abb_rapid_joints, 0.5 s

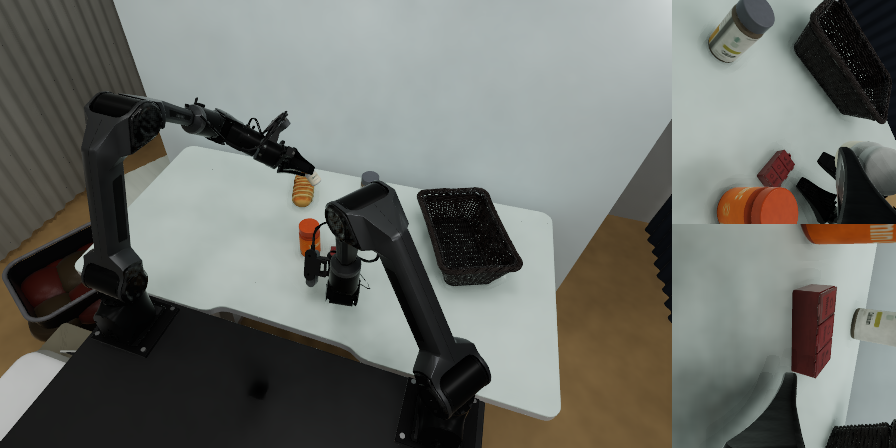R joints 52 136 -46 44 -56 -95, 350 -35 57, 85 15 -50, 50 9 86, 79. L joints -6 112 -71 -72 51 60, 424 99 233, 30 -79 -54, -42 -62 66, 26. Camera -296 -210 846, 67 22 -72, 31 -95 1
T_ROB_R: MoveAbsJ [52.2,136.1,-45.7,44.3,-55.7,-94.9], vmax, fine, tool0;
T_ROB_R: g_MoveTo 79.4;
T_ROB_L: MoveAbsJ [-5.7,112.0,-71.1,-72.4,51.5,60.0], vmax, fine, tool0;
T_ROB_L: g_MoveTo 25.6;

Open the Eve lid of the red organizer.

T_ROB_R: MoveAbsJ [52.1,136.2,-46.0,44.6,-55.3,-95.0], vmax, fine, tool0;
T_ROB_R: g_MoveTo 80.3;
T_ROB_L: MoveAbsJ [-0.2,105.4,-59.1,-86.4,54.8,71.5], vmax, fine, tool0;
T_ROB_L: g_MoveTo 15.5;
